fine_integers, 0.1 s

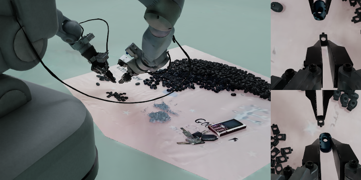R 505 -8 46, 23 69 -69, 96 -4 28, 14. L 505 39 40, 19 -61 -77, -96 4 -27, 8. Camera -604 -742 711, 76 45 -47, 51 -86 -1
50511,-767,4639,-17847,-19179,-10226,1442,50482,3865,3985,17909,-20436,8975,803

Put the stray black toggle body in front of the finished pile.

50413,-775,4644,-17834,-19221,-10158,0,50742,3266,4472,17818,-20356,9163,0
